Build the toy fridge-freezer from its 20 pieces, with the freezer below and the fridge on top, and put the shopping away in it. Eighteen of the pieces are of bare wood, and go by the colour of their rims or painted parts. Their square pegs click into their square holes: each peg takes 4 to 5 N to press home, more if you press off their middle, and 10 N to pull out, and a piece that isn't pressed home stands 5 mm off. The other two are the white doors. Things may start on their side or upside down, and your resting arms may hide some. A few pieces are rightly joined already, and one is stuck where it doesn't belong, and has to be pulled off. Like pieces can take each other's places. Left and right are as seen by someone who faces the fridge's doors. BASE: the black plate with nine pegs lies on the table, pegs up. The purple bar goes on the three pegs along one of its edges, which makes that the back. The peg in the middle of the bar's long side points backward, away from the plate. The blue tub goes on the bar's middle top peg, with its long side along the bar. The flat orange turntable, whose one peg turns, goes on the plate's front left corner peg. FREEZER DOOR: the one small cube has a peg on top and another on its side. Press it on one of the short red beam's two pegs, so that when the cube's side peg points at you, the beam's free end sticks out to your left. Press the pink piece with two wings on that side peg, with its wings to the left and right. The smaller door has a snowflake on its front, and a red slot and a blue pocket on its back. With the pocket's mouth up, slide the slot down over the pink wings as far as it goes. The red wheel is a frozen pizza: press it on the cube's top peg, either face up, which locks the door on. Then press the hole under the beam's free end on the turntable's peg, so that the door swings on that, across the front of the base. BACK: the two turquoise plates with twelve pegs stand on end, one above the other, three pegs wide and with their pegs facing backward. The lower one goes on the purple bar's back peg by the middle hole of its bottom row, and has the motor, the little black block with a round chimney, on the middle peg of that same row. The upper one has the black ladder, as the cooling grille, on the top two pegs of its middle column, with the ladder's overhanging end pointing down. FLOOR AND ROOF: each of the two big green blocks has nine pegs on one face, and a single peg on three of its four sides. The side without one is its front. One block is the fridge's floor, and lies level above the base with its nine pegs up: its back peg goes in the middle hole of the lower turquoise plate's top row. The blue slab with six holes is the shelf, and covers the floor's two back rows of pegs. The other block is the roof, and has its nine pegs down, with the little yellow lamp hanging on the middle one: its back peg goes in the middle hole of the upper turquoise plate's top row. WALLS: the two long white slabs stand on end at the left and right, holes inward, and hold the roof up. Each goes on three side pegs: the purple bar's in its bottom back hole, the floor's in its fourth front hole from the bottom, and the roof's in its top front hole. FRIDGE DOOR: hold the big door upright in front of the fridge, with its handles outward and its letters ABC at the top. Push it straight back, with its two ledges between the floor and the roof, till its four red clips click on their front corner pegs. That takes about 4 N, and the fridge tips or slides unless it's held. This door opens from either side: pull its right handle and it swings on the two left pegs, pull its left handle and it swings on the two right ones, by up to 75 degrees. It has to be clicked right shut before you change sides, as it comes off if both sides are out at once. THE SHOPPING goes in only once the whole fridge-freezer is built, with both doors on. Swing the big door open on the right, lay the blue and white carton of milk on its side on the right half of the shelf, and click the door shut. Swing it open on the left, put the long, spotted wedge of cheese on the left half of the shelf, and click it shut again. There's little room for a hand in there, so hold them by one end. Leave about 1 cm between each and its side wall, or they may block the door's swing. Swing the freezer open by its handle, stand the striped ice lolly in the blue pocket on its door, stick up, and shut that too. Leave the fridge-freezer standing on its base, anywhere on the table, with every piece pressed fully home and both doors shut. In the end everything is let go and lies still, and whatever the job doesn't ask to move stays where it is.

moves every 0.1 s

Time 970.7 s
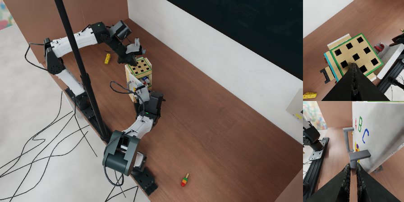C554 R482723420457539581588499547011 L479698452557582496493500400000

R500499500501500500490 L491529503499498512500
R500499500501500500490 L491529503499498512500
L491529502499498512500
L490529502499498512500
L490529503499498512500
L490529503499498512500
L491529503499498512500
R504496502501500499490 L491529503499498512500
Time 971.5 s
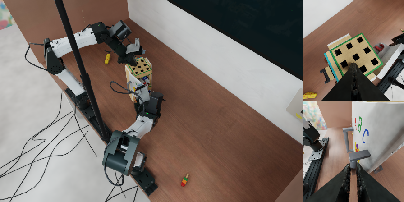C554 R482723420457539582588499547011 L479698452557582496493500400000

R508493503502500499490 L490529502499498512500
R512492504 L490529502499498512500
R515492505 L490529503499498512500
R517492507502499498490 L491529503499498512500
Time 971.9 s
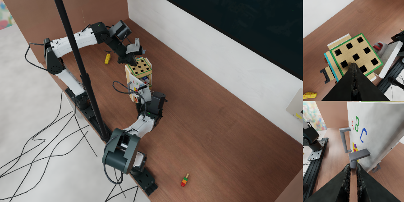C554 R485723420457538582589500546011 L479698452557582496493500400000

R517491507502499498490 L491529503499498512500
R517491508502499498490 L490529502499498512500
R516492508502498498490 L490529502499498512500
R515492509503498498490 L491529502499498512500
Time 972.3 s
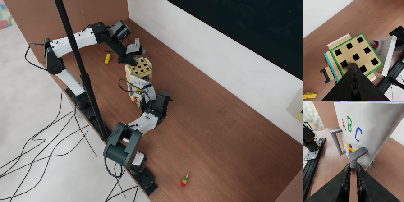C554 R489723422458538582589500545011 L479698452557582496493500400000

R514492510503497498490 L491529503499498512500
R514492510502497498490 L491529502499498512500
R514492511502497498490 L490529502499498512500
R513492511503497498490 L490529502499498512500
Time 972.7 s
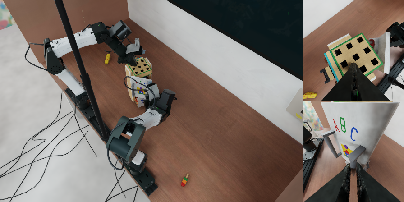C554 R494723425458538582589500545011 L479698452557582496493500400000

R512492511503498498490 L491529503499498512500
R512492512502498498490 L491529503499498512500
R512492514502498498490 L491529502499498512500
R512492515502498498490 L490529502499498512500
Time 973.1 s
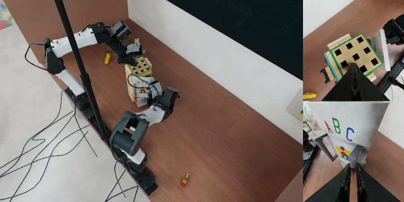C554 R497723428458538582589500545011 L479698452557582496493500400000

R511492514503498498490 L490529502499498512500
R509492515503497498490 L491529503498498512500
R507492516503497498490 L491529503498498512500
R507492517502497498490 L490529502499498512500
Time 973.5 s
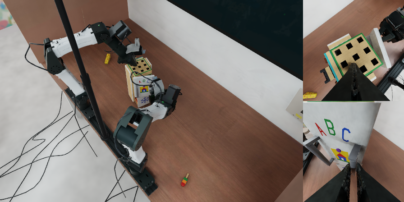C554 R500723432458538582589500546011 L479698452557582496493500400000

R508492517502498498490 L490529502499498512500
R508492517502498498490 L490529502498498512500
R507492516502499498490 L491530502498498512500
R506492514502499498490 L490530502498498512500
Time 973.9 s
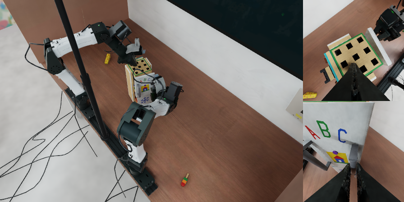C554 R502723436457538582588500547011 L479698452557582496493500400000

R505492512 L490529502499498512500
R504492511 L491528502499498512500
R504492509 L491529502499498512500
R503492508502500498515 L490529502498498512500
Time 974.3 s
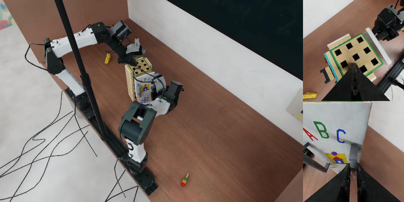C554 R502723437457538582588499547012 L479698452557582496493500400000

R503492507502500498515 L490529502498498512500
R503492507502500498511 L490529502499498512500
R504493506 L490529502499498512500
R504493506 L490529502498498512500
R504493506 L491529503498498512500
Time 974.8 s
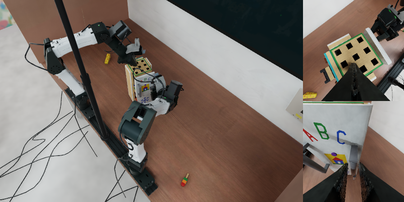C554 R502723437457538582588499547024 L479698452557582496493500400000

R503493506501500499514 L491529502498498512500
R504493506501500499514 L490529502498498512500
R504493506501500499507 L490530502498498512500
R504493506 L490530502499498512500
